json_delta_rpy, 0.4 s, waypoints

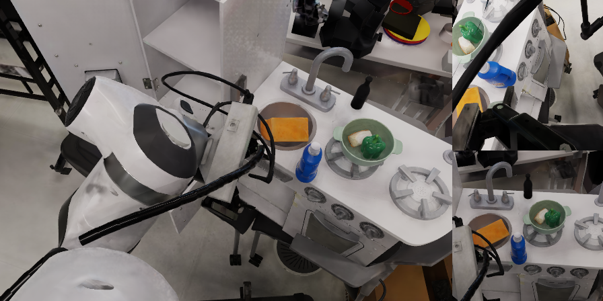R 487 -135 465, 2 -67 -74, -89 32 -32, 88. Camera 199 -70 1064, 51 -1 -86, -2 -100 0

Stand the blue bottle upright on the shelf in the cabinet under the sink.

{"arm": {"position": {"x": 32.5, "y": -23.7, "z": -46.0}, "rotation": {"roll": -15.0, "pitch": 10.7, "yaw": 23.1}}}
